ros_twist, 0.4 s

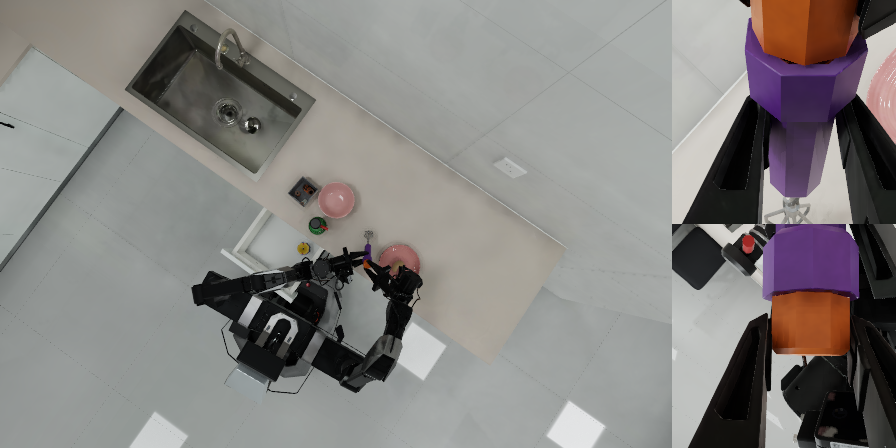R 416 -166 178, 23 84 -49, -73 -19 -66, 27. L 444 -150 139, 69 -72 7, -54 -58 -61, 25. Camera 422 -28 1478, 5 3 -100, 49 -87 0

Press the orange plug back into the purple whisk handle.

right_twist: {linear: {x: -0.001, y: 0.001, z: 0.001}, angular: {x: 0.01, y: 0.00, z: 0.00}}
right_gripper: {position: 0.050}
left_twist: {linear: {x: 0.001, y: -0.001, z: -0.005}, angular: {x: 0.01, y: 0.01, z: 0.00}}
left_gripper: {position: 0.000}
